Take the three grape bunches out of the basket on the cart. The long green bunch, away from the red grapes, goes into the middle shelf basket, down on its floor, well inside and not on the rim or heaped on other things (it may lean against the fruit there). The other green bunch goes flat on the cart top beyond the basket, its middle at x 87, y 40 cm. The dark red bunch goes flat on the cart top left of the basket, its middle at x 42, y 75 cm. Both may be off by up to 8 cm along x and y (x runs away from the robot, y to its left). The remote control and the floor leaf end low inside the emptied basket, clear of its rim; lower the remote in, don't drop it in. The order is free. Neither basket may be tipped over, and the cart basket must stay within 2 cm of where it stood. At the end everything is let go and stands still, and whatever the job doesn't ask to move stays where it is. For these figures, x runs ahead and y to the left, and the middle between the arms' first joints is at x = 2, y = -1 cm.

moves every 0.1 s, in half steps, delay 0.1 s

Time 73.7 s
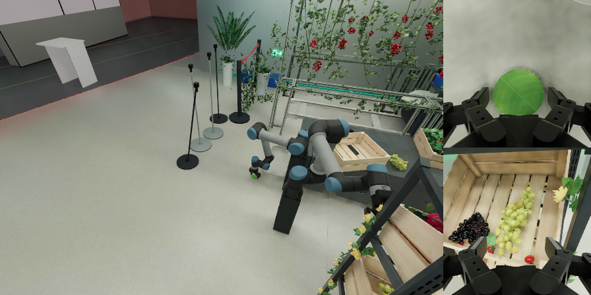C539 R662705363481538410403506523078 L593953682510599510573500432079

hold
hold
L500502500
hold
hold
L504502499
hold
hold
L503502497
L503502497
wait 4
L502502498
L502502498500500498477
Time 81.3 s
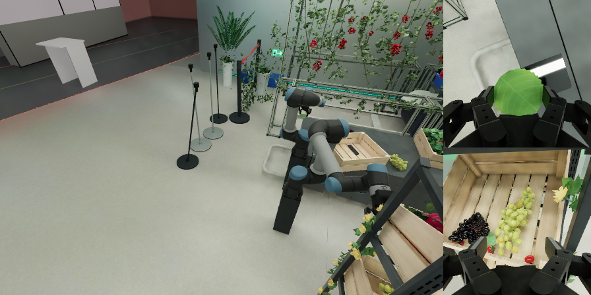C539 R662705363481538410403506523078 L716789743510599510573500432063

L623454419
L614462403
L606468396
L595476383
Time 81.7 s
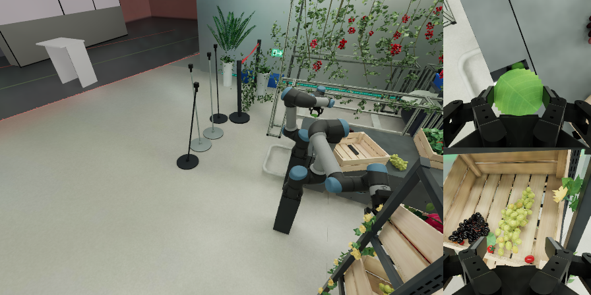C539 R662705363481538410403506523078 L737781728510599510573500432063

L587482376
L575492366
L568498364
L559504360
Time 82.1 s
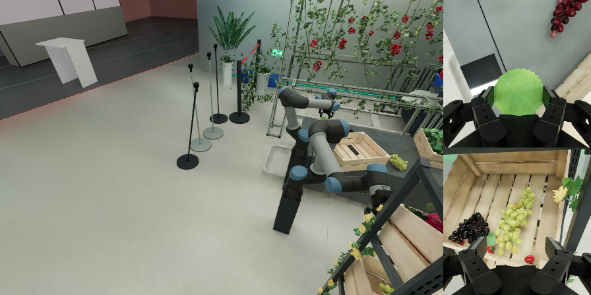C539 R662705363481538410403506523078 L751778708510599510573500432063

L556504358
L552506357
L552508357
L552508357
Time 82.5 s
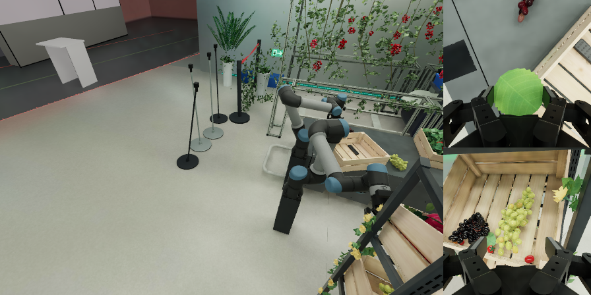C539 R662705363481538410403506523078 L761778683510599510573500432063

L552508355
L550520358
L551530360
L547558379
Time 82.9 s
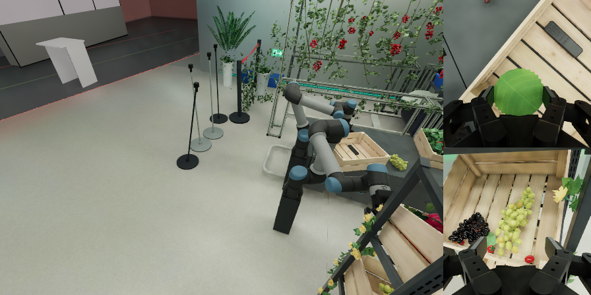C539 R662705363481538410403506523078 L771781654510599510573500432063

L540578395
L527604430
L518616451
L506630480
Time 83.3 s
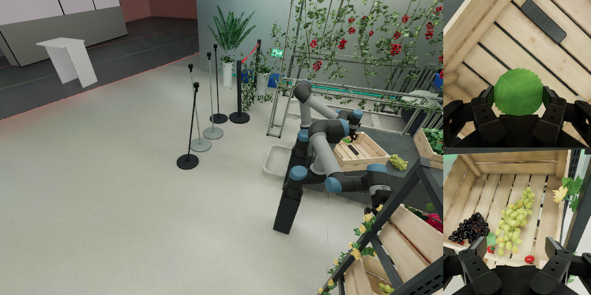C539 R662705363481538410403506523078 L778795637510599510573499432063

L502632489
L500624498
L500612498
L500582498
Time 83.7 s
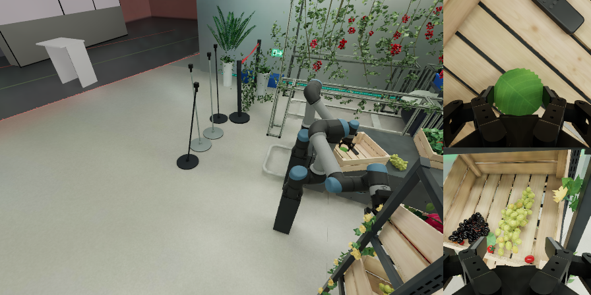C539 R662705363481538410403506523078 L779816636510599510573499432063

L498560500
L500540498
L498536498
L500522498
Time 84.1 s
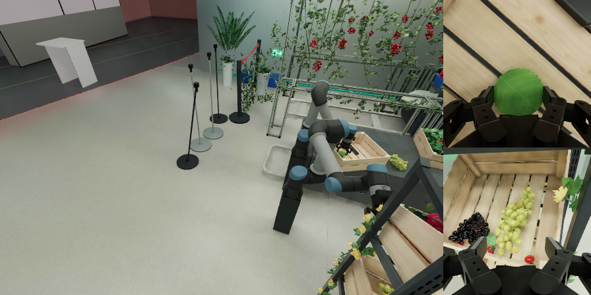C539 R662705363481538410403506523078 L779828636510599510573499432063

L498512500
hold
hold
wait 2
L500500498500498500522
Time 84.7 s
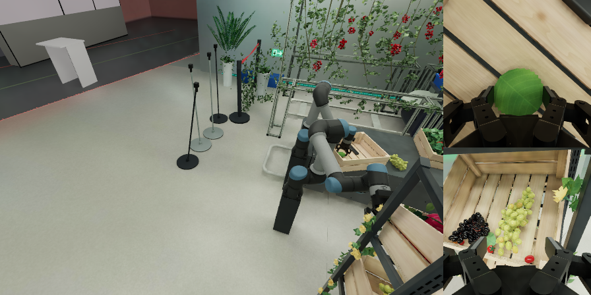C539 R662705363481538410403506523078 L779830636510599510573500432063

L500498498500498500522
L500498498500500500522
L502498500500502500510
L502470500
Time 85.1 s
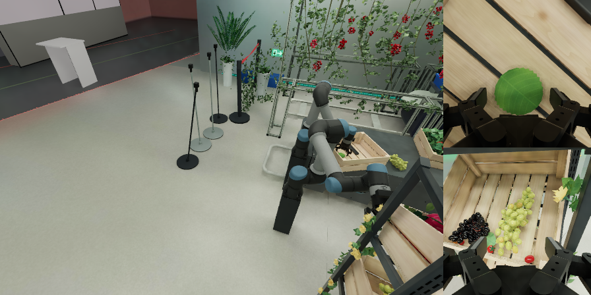C539 R662705363481538410403506523078 L778830636510599510573500432085

L502442500
L502402498
L503382497
L503364497
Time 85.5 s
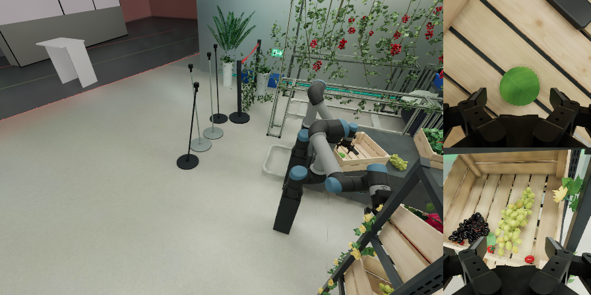C539 R662705363481538410403506523078 L778819636509599511573500432085

L503360497
L503360497
L503364497
L502386498
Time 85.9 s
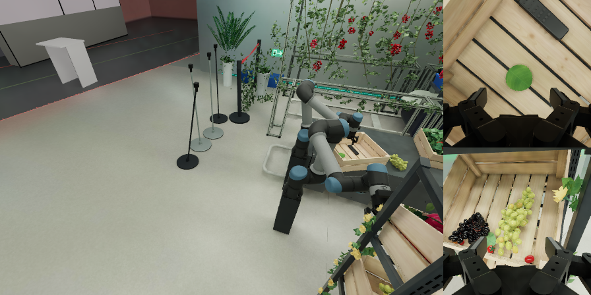C539 R662705363481538410403506523078 L778795636509599511573500432085

L502406498
L502448498
L502474498
L500496500
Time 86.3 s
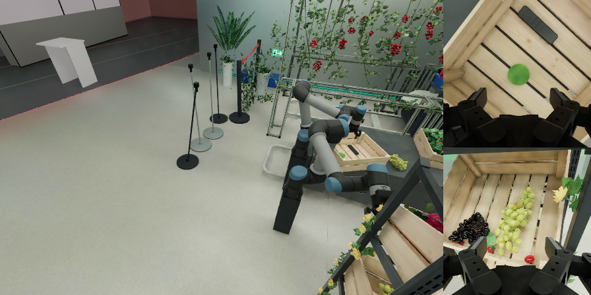C539 R662705363481538410403506523078 L778781636510599510573500432085

L500496500
L502496498
L500496498
hold
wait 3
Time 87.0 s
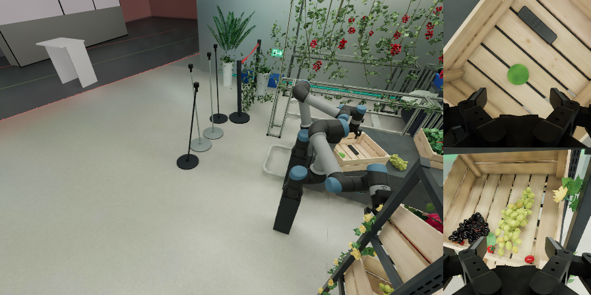C539 R662705363481538410403506523078 L778780635510599510573500432085

hold
hold
hold
hold
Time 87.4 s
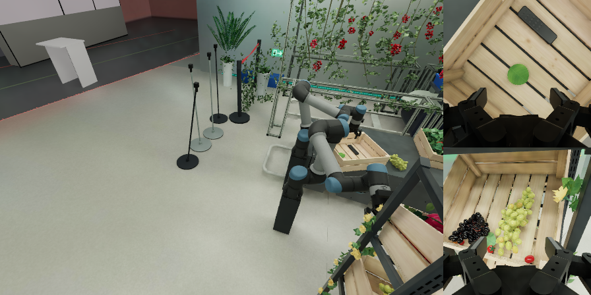C539 R662705363481538410403506523078 L778780635510599510573500432085

hold
hold
hold
hold
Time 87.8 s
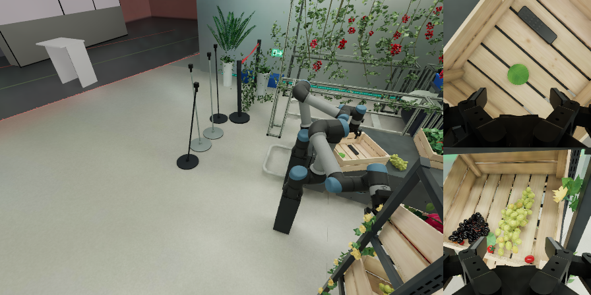C539 R662705363481538410403506523078 L778780635510599510573500432085

hold
hold
hold
hold
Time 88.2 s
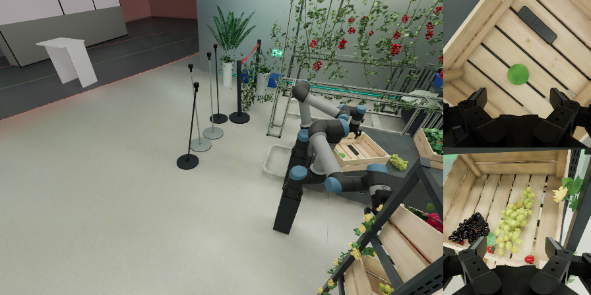C539 R662705363481538410403506523078 L778780635510599510573500432085

done
